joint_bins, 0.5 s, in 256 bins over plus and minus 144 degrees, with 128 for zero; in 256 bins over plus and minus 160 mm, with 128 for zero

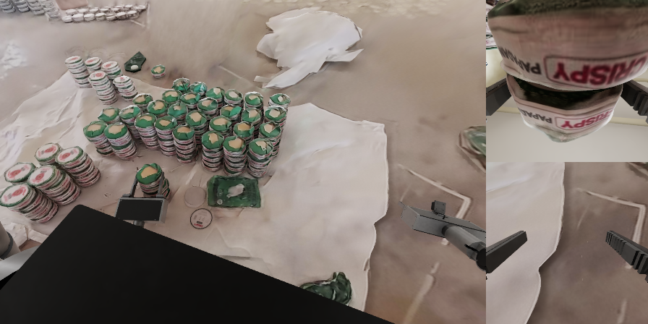R joints 113 -78 -87 -76 16 52 -9, 657 -386 162, 75 1 -67, 2 -100 1, 92. L joints -74 -73 130 -58 -61 -82 -152, 489 522 144, 93 30 19, -31 95 -1, 86. Torso joints 17. Base. Head 20 52. Camera 142 23 848, 58 22 -78, 34 -94 -1

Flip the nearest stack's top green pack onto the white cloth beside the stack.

128 128 128 128 128 128 128 255 130 130 128 121 127 130 131 128 128 128 128 128 128 128
